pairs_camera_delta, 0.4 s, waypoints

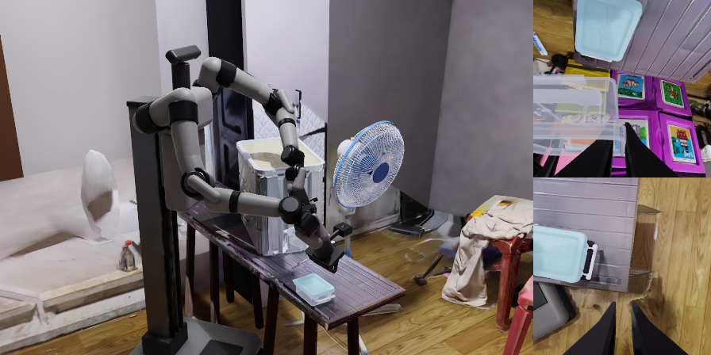R 195 271 1596, 34 69 64, 66 31 -69, 12. L 147 168 1774, 37 93 -4, 67 -23 71, 9. Camera 993, 0 -94 -34

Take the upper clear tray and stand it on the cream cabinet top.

R: position x=-3 y=+26 z=+26 rotation rx=+1.8 ry=+8.0 rz=-0.7 grip=-7 | L: position x=+1 y=-108 z=+27 rotation rx=+0.1 ry=-6.3 rz=-3.1 grip=-9
